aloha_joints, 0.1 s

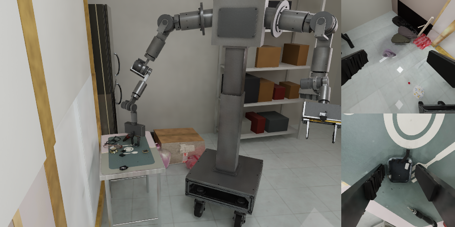R joints 94 -52 -99 -35 46 46 -9, 329 -653 22, 0 0 -100, -6 -100 0, 49. L joints 81 79 -89 -101 9 68 -17, 621 522 437, 72 0 -69, -1 -100 -1, 96. Torso joints 310. Base. Camera 1841 362 930, -85 -40 -34, -43 90 0
[1.409, 1.370, -1.553, -1.763, 0.156, 1.191, -0.292, 1.00, 1.641, -0.910, -1.728, -0.602, 0.807, 0.808, -0.152, 0.51, 0.310, 0.000, 0.000, 0.000]

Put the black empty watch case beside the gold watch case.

[1.409, 1.370, -1.553, -1.763, 0.156, 1.191, -0.292, 1.00, 1.649, -0.914, -1.729, -0.583, 0.810, 0.799, -0.164, 0.50, 0.310, 0.000, 0.000, 0.000]
